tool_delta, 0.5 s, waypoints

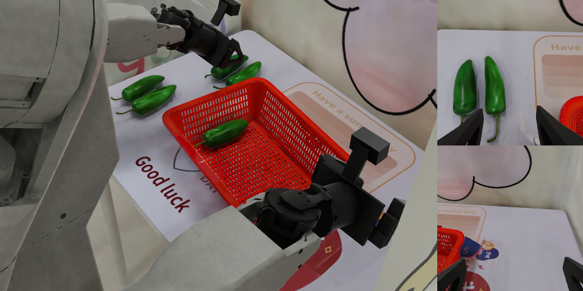R 225 601 525, 71 38 59, 65 -2 -76, 89. L 30 730 1047, 60 63 49, 64 0 -77, 49. Base. Head 0 61. Camera 870, 0 70 72, 100 0 0

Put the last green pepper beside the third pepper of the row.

R500500500500500500500 L449551416485503511501
